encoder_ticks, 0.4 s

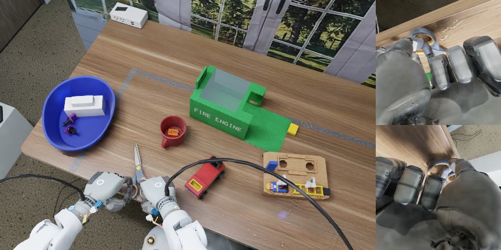R joints -27 -19 -89 -115 -50 -49 23, 308 238 20, -5 23 -97, -93 -36 -4, 4, tips -49 -155 228, -48 -164 228, -23 -142 136, -2 -144 133, 17 -151 126. L joints 119 39 -17 -130 43 2 -1, 302 279 29, 15 -21 -97, 93 36 6, 0, tips -69 160 211, -72 166 214, -45 148 126, -24 150 123, -4 157 116. Camera 111 14 1034, 43 16 -89, 35 -94 0
1735,1831,1039,742,1483,1493,2315,4,-49,-155,228,-48,-164,228,-23,-142,136,-2,-144,133,17,-151,126,3403,2487,1852,567,2536,2067,2035,0,-69,160,211,-72,166,214,-45,148,126,-24,150,123,-4,157,116

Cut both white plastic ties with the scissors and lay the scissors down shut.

1746,1826,1039,722,1476,1491,2320,0,-49,-155,229,-48,-164,229,-23,-142,136,-2,-144,133,17,-151,126,3418,2491,1830,553,2531,2060,2029,0,-69,160,211,-72,166,214,-45,148,126,-24,150,123,-4,157,116
